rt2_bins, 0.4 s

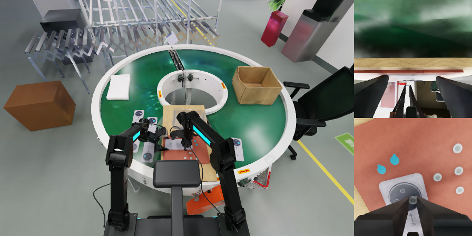R 396 -60 85, 0 -1 -100, -97 26 0, 12. L 411 62 69, 0 -82 -57, 100 0 0, 74. Camera -104 27 922, 64 -2 -76, -1 -100 2

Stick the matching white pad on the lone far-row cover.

0 129 128 121 128 128 128 255 128 128 128 128 128 128 78
